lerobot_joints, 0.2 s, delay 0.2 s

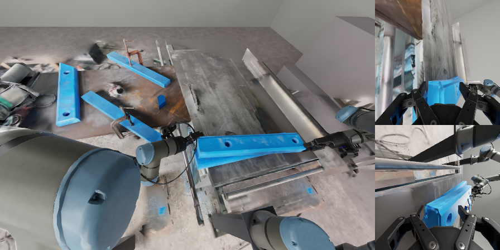R joints -142 -123 -93 -97 124 121, 304 -737 78, 7 79 -60, 5 60 80, 88. L joints -115 -133 -120 39 52 -55, 449 -165 84, 35 -84 -42, -5 -46 88, 88. Camera 151 8 705, 52 -18 -84, -19 -98 9
{"right_j1.pos": -141.8, "right_j2.pos": -122.5, "right_j3.pos": -93.0, "right_j4.pos": -96.6, "right_j5.pos": 123.9, "right_j6.pos": 120.7, "right_grip.pos": 100, "left_j1.pos": -115.3, "left_j2.pos": -132.8, "left_j3.pos": -120.0, "left_j4.pos": 38.9, "left_j5.pos": 51.9, "left_j6.pos": -55.2, "left_grip.pos": 100}

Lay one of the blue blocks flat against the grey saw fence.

{"right_j1.pos": -140.8, "right_j2.pos": -122.8, "right_j3.pos": -95.8, "right_j4.pos": -93.1, "right_j5.pos": 124.5, "right_j6.pos": 121.6, "right_grip.pos": 100, "left_j1.pos": -116.8, "left_j2.pos": -135.7, "left_j3.pos": -118.4, "left_j4.pos": 41.1, "left_j5.pos": 53.6, "left_j6.pos": -56.6, "left_grip.pos": 100}
